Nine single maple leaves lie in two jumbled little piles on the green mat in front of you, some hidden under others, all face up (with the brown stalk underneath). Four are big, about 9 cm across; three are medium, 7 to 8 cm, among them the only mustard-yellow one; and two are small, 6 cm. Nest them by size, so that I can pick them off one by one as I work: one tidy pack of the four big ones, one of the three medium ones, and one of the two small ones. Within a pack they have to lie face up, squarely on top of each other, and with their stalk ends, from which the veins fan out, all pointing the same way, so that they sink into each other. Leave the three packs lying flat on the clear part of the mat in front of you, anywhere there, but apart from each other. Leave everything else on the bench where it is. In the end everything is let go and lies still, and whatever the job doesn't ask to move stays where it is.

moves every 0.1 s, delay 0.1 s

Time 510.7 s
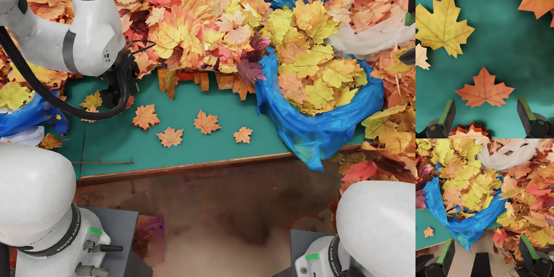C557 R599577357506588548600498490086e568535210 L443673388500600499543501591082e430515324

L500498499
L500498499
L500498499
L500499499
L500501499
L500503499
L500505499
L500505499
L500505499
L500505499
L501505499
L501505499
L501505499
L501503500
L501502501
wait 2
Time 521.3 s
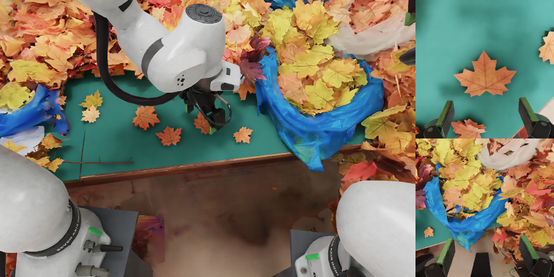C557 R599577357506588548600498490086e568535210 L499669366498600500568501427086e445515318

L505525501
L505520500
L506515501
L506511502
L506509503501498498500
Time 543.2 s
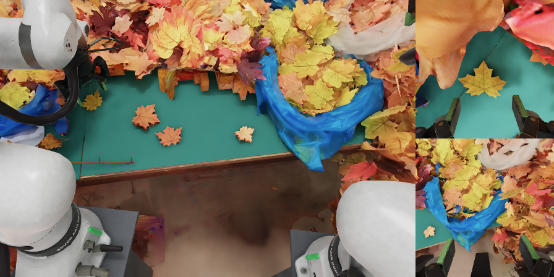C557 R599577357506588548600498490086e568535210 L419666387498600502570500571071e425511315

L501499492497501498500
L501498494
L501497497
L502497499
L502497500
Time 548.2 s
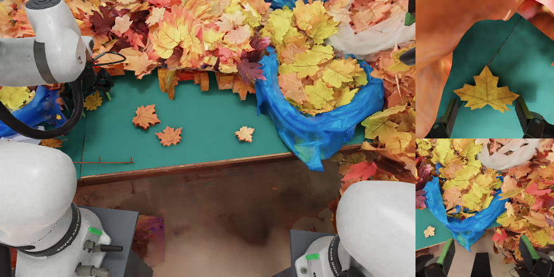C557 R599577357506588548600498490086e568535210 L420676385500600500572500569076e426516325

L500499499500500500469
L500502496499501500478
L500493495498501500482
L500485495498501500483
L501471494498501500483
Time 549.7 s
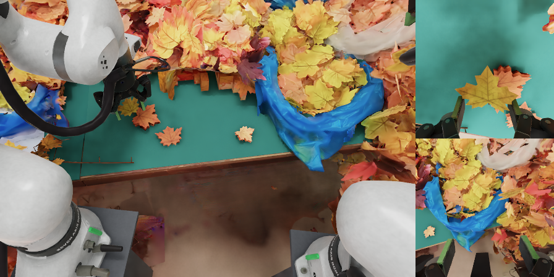C557 R599577357506588548600498490086e568535210 L454662368501600498590500543059e429508300

L569507454497516500490
L553509466498512500490
L540510477498508500490
L523513489499503500490
L513515498
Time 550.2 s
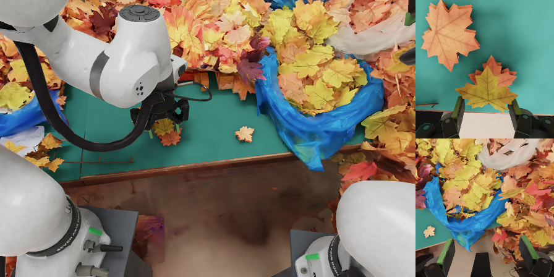C557 R599577357506588548600498490086e568535210 L476663354501600495597500524059e434508298

L506515500
L503514499
L504511499
L504508500
L504505500
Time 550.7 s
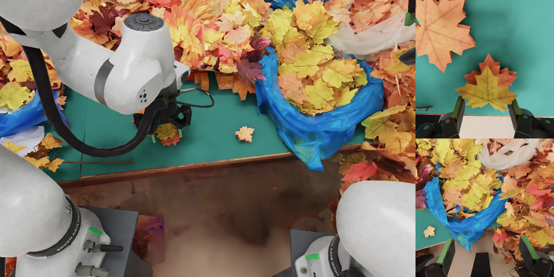C557 R599577357506588548600498490086e568535210 L476666353501600495597500524059e436509302

L505504501
L505503501
L505503501
L505503500
L504503500
L502502500
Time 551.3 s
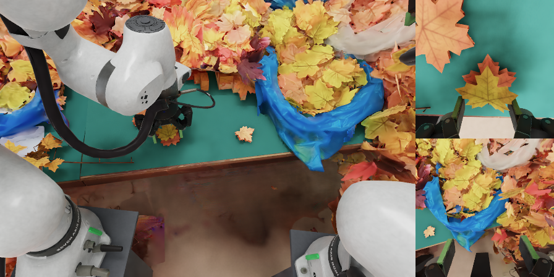C557 R599577357506588548600498490086e568535210 L477667353501600495597500525059e437509303

hold
hold
hold
hold
hold
hold
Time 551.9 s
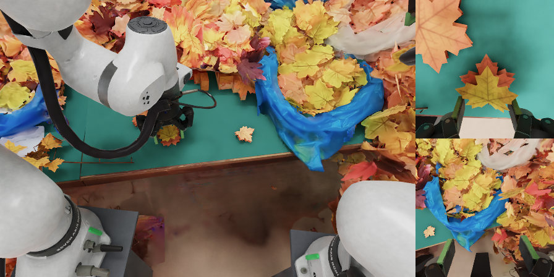C557 R599577357506588548600498490086e568535210 L478668353501600495597500525059e438509304

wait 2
L500502501
L500505502500499500490
L500509502
L499512501
L500511500
L500508500
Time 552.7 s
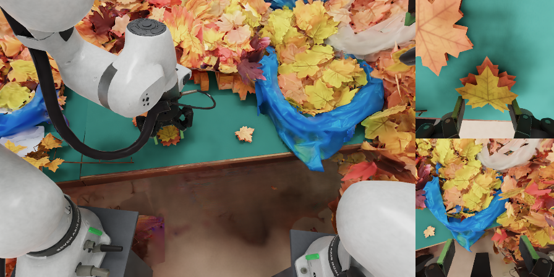C557 R599577357506588548600498490086e568535210 L477669353502600495597500526059e438510305

L501505501
L501502501
L501501501
hold
L500501501500500501527
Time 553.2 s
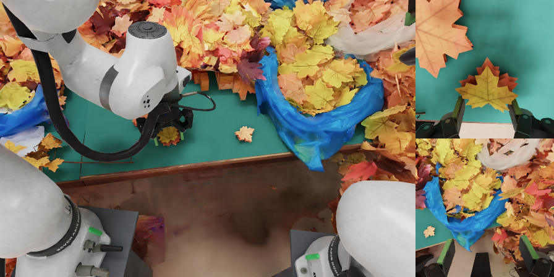C557 R599577357506588548600498490086e568535210 L477670353502600495597500526059e439510307

L500501500499500501527
L500501500500500501526
L500501500500500501517
L499500500500501500508
hold
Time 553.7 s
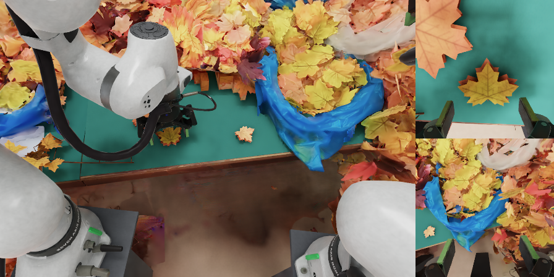C557 R599577357506588548600498490086e568535210 L478671353501600495596500527086e440511308

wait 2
L500506502501501500500
L500512504503500501500
L501518507504500501500
L503522507504499501500
L506518505503499501500
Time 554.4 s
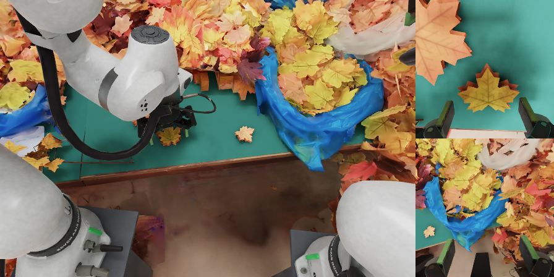C557 R599577357506588548600498490086e568535210 L477673355500600498597500526086e441512310

L509512503
L512506503
L515502504
L515500504
L515500504
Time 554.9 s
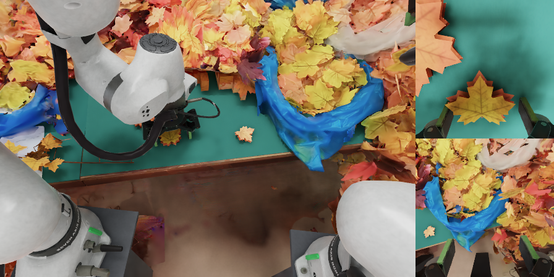C557 R599577357506588548600498490086e568535210 L480677356499600500597501526086e445514315

L514501503
L514501503
L512501502
L511501501
L507501500
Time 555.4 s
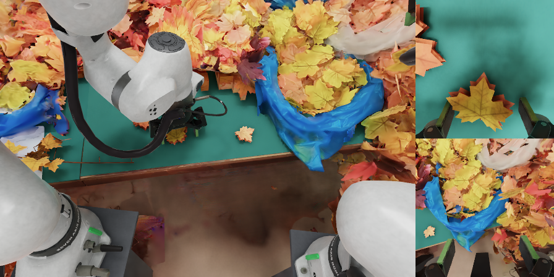C557 R599577357506588548600498490086e568535210 L484677358500600501597499526086e447515316

L505500499
L501499498
L499497497
L497491496
L496485496
L496471496
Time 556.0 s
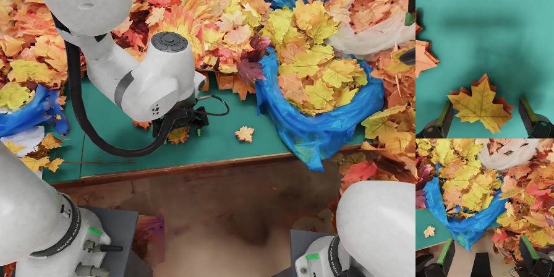C557 R599577357506588548600498490086e568535210 L485677358500600501597499526086e447515315

L497457496
L497429497
L498406496
L499393498
L499389499
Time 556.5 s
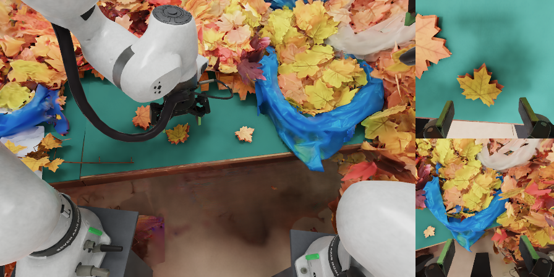C557 R599577357506588548600498490086e568535210 L486660360498600500596502527086e438510303

L499415499
L500444499
L500473498
L501491498
L500498497497501500500
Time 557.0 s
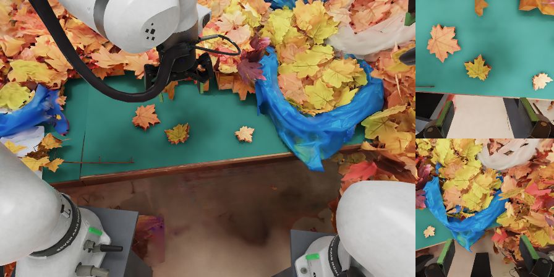C557 R599577357506588548600498490086e568535210 L487635362500600503596499527086e422507283

L500499497497501500500
L500499497497500500500
L500499497497500500500
L500499497497500500500
L500499497497500500500
L500499497
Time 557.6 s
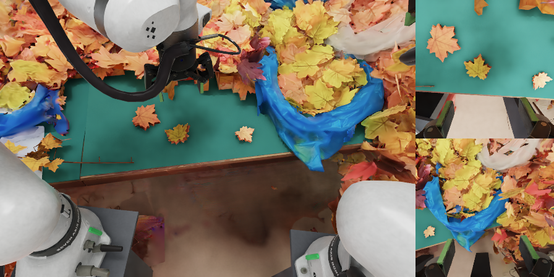C557 R599577357506588548600498490086e568535210 L487635362500600502596499527086e422507283

L500499498
hold
hold
hold
hold
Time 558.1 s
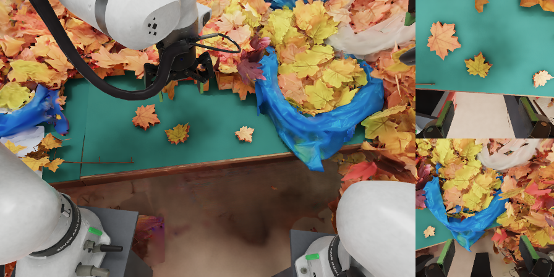C557 R599577357506588548600498490086e568535210 L487634361500600500596500527086e423507283

hold
L498515499500504500500
L496530497500508500500
L493554495500513500478
L491573494501516499478
L492577495501514499460
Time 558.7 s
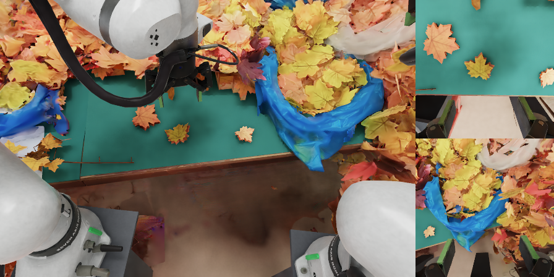C557 R599577357506588548600498490086e568535210 L486642360499600499598501518077e426507288

L494574498501511499464
L498557501502507499474
L500542504502504499483
L500529504502503499492
L500520504503502499500
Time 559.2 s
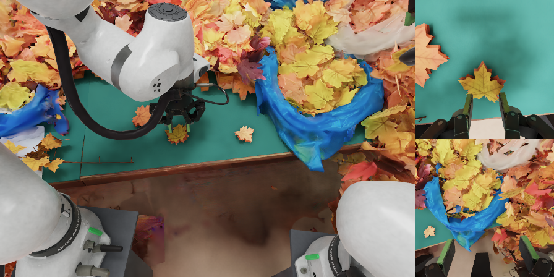C557 R599577357506588548600498490086e568535210 L484665358499600497600501508036e439510305

L500513504503501499500
L499508503503501499500
L499504503503501499500
L499502503504501499500
L499502503504501499500
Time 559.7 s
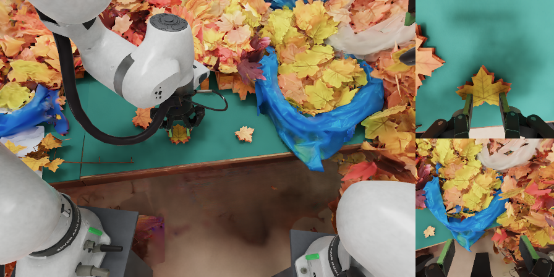C557 R599577357506588548600498490086e568535210 L484669358499600497600501508036e442511309

L499502503503501499500
L499501503503501499500
L499501503503501499500
L499501502503501499500
L499501501
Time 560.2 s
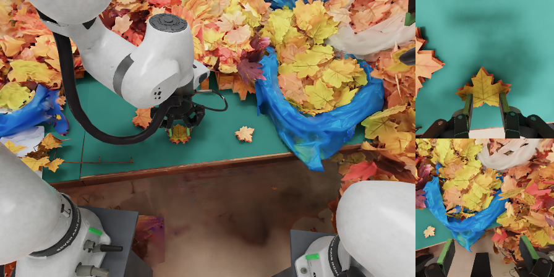C557 R599577357506588548600498490086e568535210 L484669359499600498600501506036e442512309

hold
hold
hold
hold
hold
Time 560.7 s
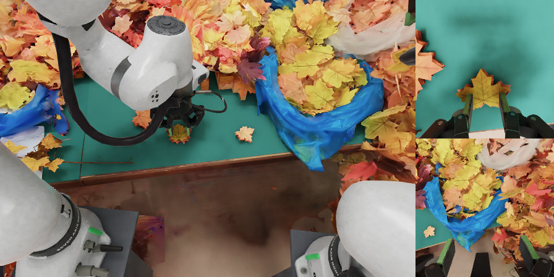C557 R599577357506588548600498490086e568535210 L484669359500600500600500506036e442512309

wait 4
L500500498
L501500497
L502500497
L502500496
L502499496
L502499496
L502497496
L502495496
L502490496
L502485496
L502472496
L502459496
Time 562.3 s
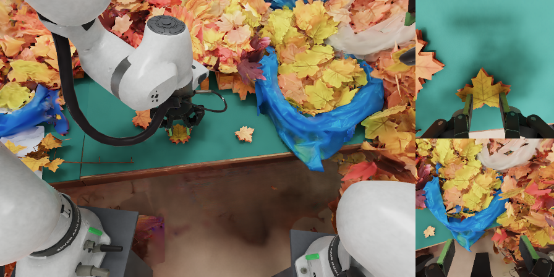C557 R599577357506588548600498490086e568535210 L484669359500600500600500507036e441511308

L502436496
L503417496
L507416498
L510423499
L512447499500500499526
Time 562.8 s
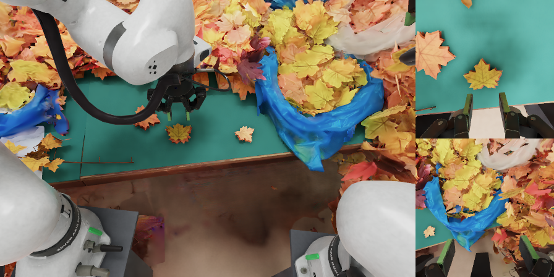C557 R599577357506588548600498490086e568535210 L485650360499600500600501506036e430507294

L514469499499500499526
L513484498498500500540
L513491498497500501537
L511493498497500501529
L510494498497500501520
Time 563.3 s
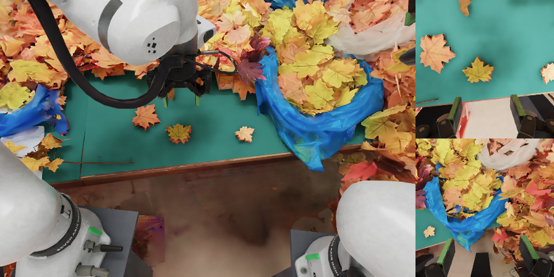C557 R599577357506588548600498490086e568535210 L487641362500600502600500506071e425507287

L508494497497500501511
L508494497
L508494496
L508494496
L507494497
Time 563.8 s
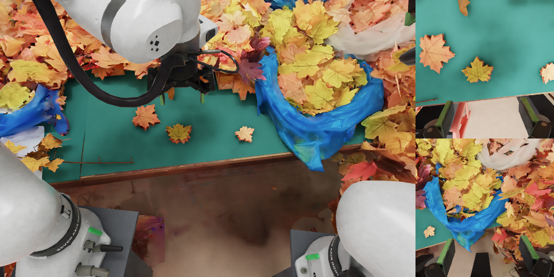C557 R599577357506588548600498490086e568535210 L488641362499600501600500506086e426507288

L505496498
L502498499
hold
hold
hold
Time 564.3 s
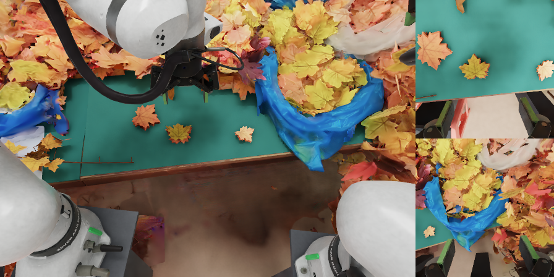C557 R599577357506588548600498490086e568535210 L490639361499600500600501507086e426507288

hold
hold
hold
hold
hold
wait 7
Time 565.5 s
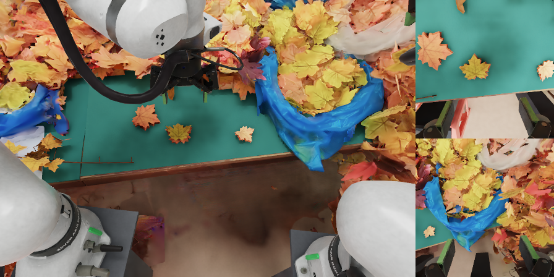C557 R599577357506588548600498490086e568535210 L490639361499600500600501506086e426507288

done
